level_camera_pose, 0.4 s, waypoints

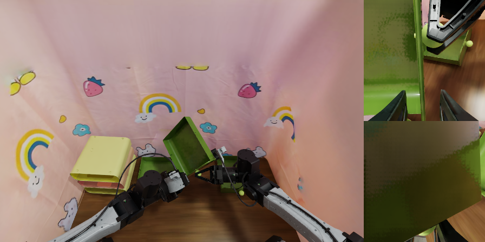R 77 616 306, -98 18 8, 20 88 44, 24. L 17 646 304, 74 38 56, 46 33 -82, 36. Camera 878, 1 72 69, 100 -2 0
R519654326402518508520588544024 L504662326574538556546533418036

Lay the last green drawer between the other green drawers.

R519654326402518508520588544019 L506664329573538556547531418036
